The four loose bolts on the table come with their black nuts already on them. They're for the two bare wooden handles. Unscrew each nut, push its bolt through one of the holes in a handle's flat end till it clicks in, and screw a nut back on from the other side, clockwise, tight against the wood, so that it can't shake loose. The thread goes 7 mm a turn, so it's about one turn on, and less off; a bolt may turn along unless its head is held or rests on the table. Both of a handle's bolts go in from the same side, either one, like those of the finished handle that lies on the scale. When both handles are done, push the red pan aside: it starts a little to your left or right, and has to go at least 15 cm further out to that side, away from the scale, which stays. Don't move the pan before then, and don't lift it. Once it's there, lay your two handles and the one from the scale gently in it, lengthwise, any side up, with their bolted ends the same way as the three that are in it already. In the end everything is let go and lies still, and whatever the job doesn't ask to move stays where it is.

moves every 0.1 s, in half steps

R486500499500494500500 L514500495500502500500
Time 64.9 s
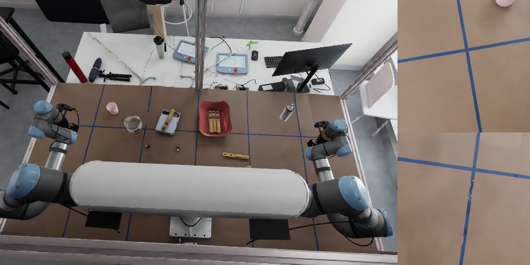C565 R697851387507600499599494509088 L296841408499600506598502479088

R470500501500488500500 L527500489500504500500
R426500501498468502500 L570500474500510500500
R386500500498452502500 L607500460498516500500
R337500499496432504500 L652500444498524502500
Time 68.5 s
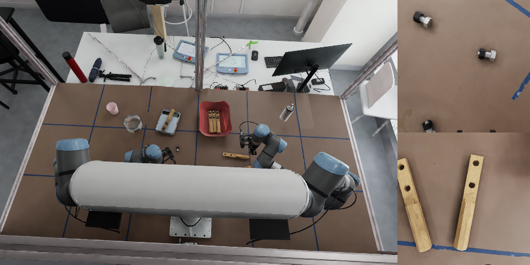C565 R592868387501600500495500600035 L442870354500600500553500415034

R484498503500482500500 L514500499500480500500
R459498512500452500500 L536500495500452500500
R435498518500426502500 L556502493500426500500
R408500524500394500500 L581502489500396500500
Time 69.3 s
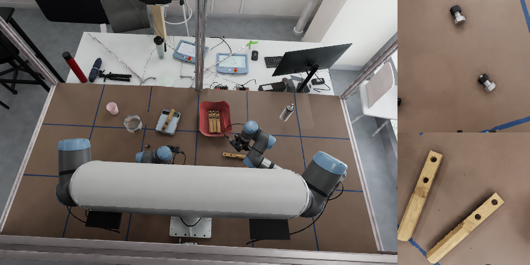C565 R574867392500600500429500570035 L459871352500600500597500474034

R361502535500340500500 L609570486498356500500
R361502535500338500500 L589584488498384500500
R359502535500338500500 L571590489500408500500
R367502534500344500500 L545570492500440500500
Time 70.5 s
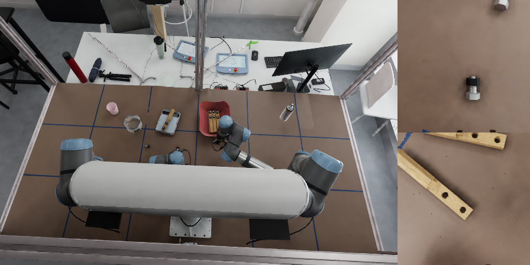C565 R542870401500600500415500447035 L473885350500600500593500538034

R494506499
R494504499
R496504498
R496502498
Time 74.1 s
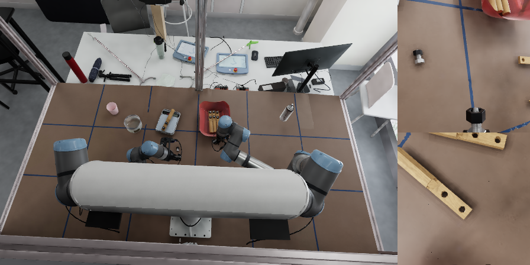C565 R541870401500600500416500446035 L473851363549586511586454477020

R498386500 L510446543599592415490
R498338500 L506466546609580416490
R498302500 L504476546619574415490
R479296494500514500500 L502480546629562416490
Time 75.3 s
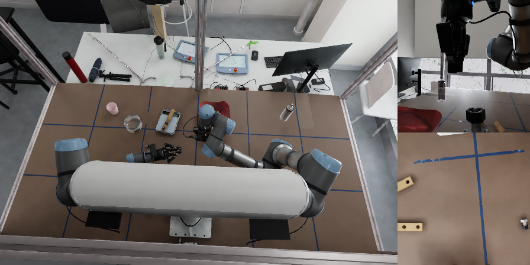C565 R509828392500600500402500521035 L476844375598502521521499402020

R287498435500642500500 L500498502506498495490
R326512446500616500500
R364524458500590500500
R413526472500558500500
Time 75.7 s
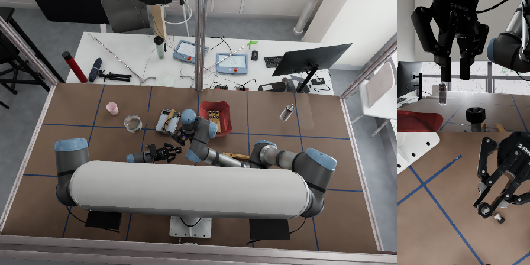C565 R488830386500600500425500566035 L476844376598500521521500402020

R448524483500534500500
R471516489500516500500
R485510493500508500500
R491504495
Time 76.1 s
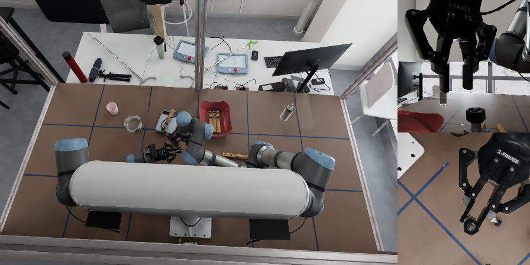C565 R483832384500600500433500574035 L476844376598499522522500402020

R494502497
R496500496
R496500496
hold
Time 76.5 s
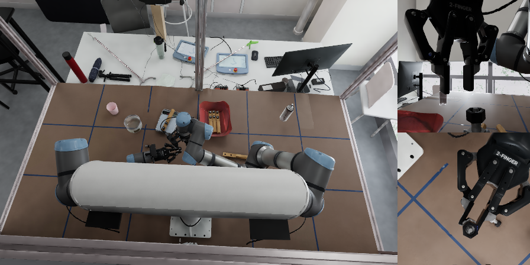C565 R483832384500600500433500574035 L476844376598500522522500402020

hold
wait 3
R491500491500498500500
R480500482500496500500
R461500463500492500500
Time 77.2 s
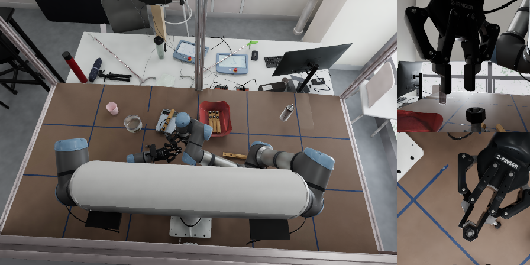C565 R481832383500600500432500574035 L476844375598500522522500402020

R447500447500490500500
R451506452500492500500
R462510461500494500500
R476520476
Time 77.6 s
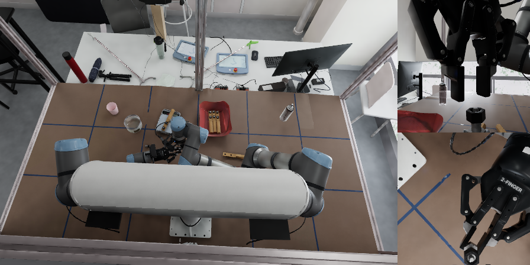C565 R476833377500600500430500571035 L476844375598500522522500402020

R487528487
R493528495
R498528498
R502522500
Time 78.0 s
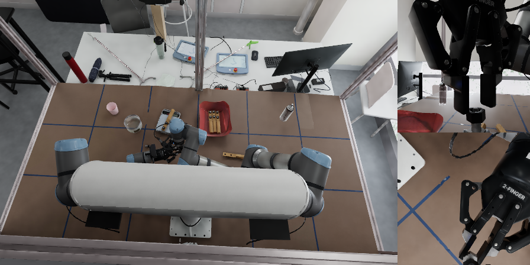C565 R474835376500600500429500571035 L476844376598500522522500402020

R502516500
R502510500500500500466
R502506500500500500466
R504506500500490500466
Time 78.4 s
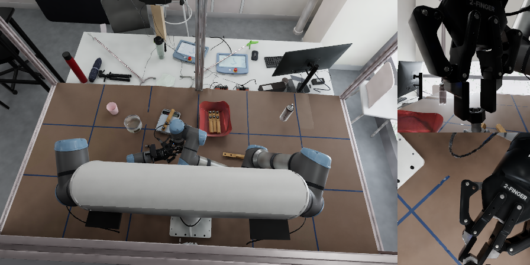C565 R474836376500600500429500571031 L476844376598500522522500402020

R504504500500482500490
R502502500500454500475
R502500500500430498482
R502500500500402498482
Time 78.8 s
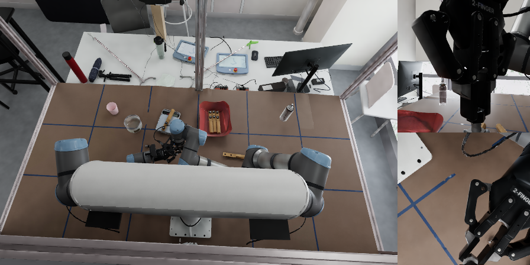C565 R474837376500600500419499558019 L476844376598500522522500402020

R502500500500380498482
R502498500500364498490
R502498500500356500490
R502498500500352500490
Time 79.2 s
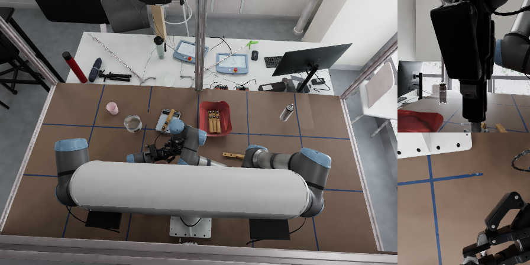C565 R474837376500600501400500508019 L476844376598500522522500402020

R502498500500350500490
R502498500500350498490
R502498500500348498490
R502498500500348498490
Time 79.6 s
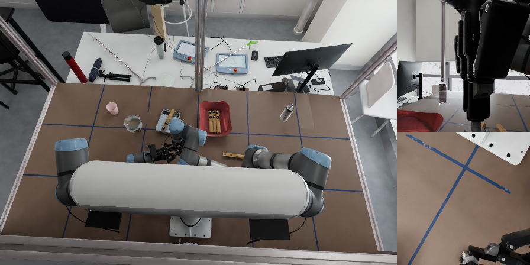C565 R474836376499600500415500447019 L476844376598500522522500402020

R502500500500348498490
R502500500500348498490
R504498500500348498490
R504500500500348498490
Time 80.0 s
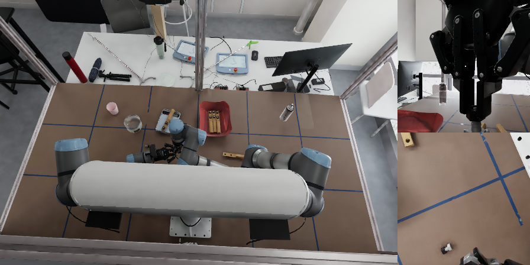C565 R474836376500600500464500407019 L476844376598500522522500402020

R504500500500348498490
R504500500500348498490
R504500500500348498490
R504498500500350498490
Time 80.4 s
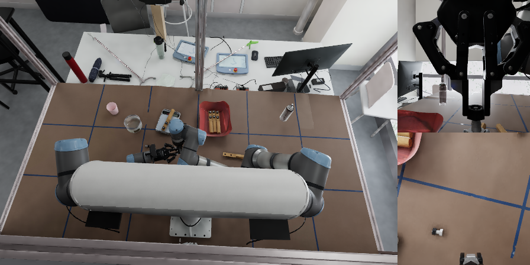C565 R474836376500600500527500404019 L476844376598500522522500402020

R502496500500352498490
R502492500500368500490
R502486500500384500490
R502478500500414500490
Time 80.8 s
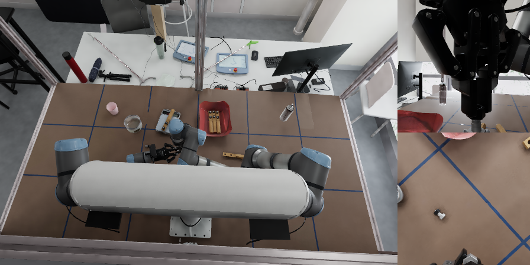C565 R474836376500600500575500433019 L476844375598499522522500402020

R502470500500442500490
R500464502500466500490
R500460502500482500490
R507476509500500500490 L500504502
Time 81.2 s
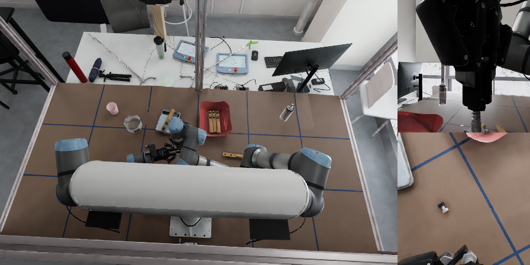C565 R475833376500600500586500449019 L476843375598499522522500402020

R513492515500512500490
R537530535500542500490
R559564553500568500490
R587606578500600500490
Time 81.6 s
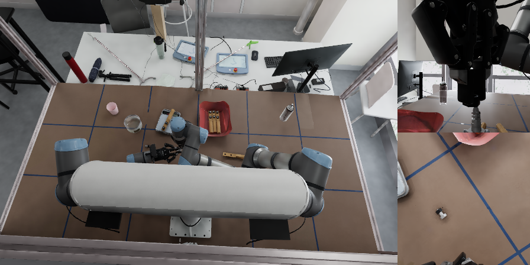C565 R478835379500600500578500437019 L476844376598500522522500402020

R611638596500626500490
R624658609500642500490
R631668615500650500490
R622674605500636500490
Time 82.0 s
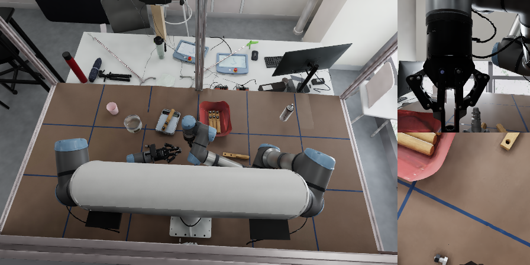C565 R491853391500600500533500405019 L476844376598500522522500402020

R609676592500622500490
R581678569500590500490
R557678547500562500490
R537668529500536500490
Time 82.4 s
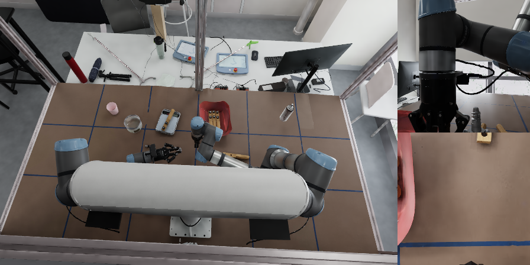C565 R502875400500600500491500400019 L476844376598500522522500402020

R522656516500520500490
R511636505500510500490
R506616503
R504590502
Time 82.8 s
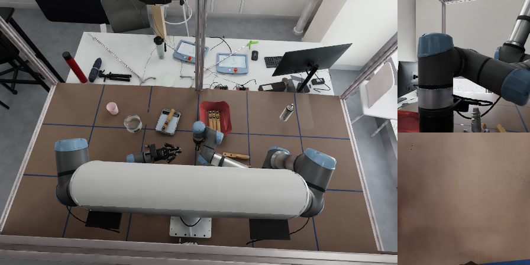C565 R504892402500600500485500401019 L476844376598500522522500402020

R502568500
R502544500
R500526500
R500512500
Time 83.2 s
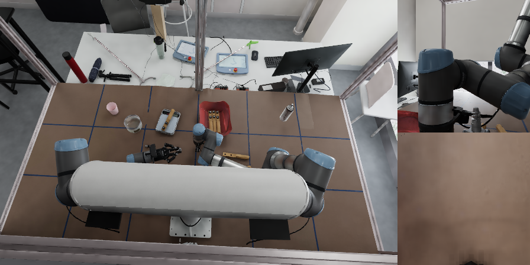C565 R504898402500600500485500401019 L476844376598500522522500402020

R500506500
R502504500
R502504498
R502504498
R502504498
R502504498
R502504498
R502504498
R502504498
R504504498
R504504498500500498522
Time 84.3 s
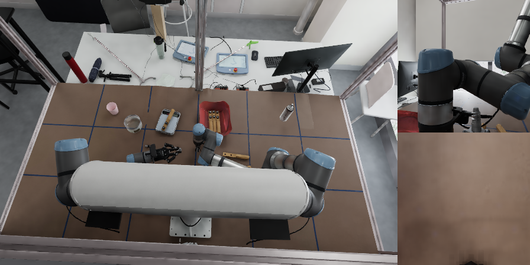C565 R503898402499600500485500401019 L476844376598500522522500402020

R504504498500498498522
R504496498500500498522
R504488498500500498522
R502450498500500500520
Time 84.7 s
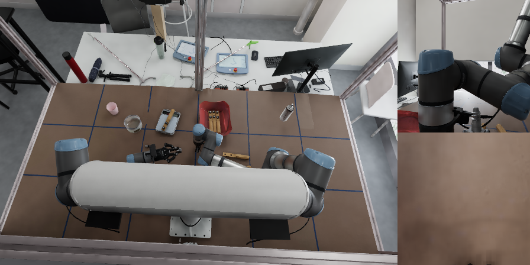C565 R504898401500600500485500401039 L476844376598500522522500402020

R500414500
R520396496
R540388494
R587412480
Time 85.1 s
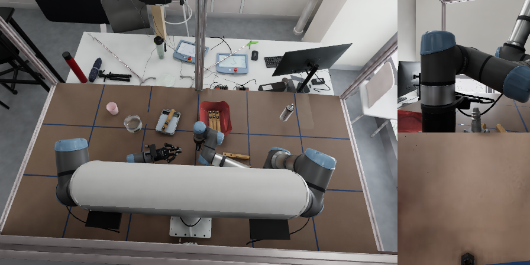C565 R505887401500600500485500401041 L476844376598500522522500402020

R626438468
R665462457
R692478448
R682490449
